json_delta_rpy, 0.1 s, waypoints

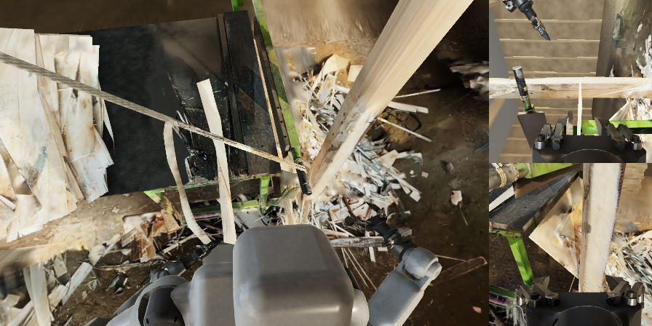R 293 -460 969, 76 28 -58, 35 -94 1, 89. L 216 132 828, 51 -86 -1, -2 0 -100, 44. Camera 40 20 2064, 40 -2 -91, -6 -100 -1

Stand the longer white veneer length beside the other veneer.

{"left": {"position": {"x": 4.1, "y": -9.0, "z": 1.0}, "rotation": {"roll": 0.1, "pitch": -0.9, "yaw": 0.0}, "grip": 0.50}}
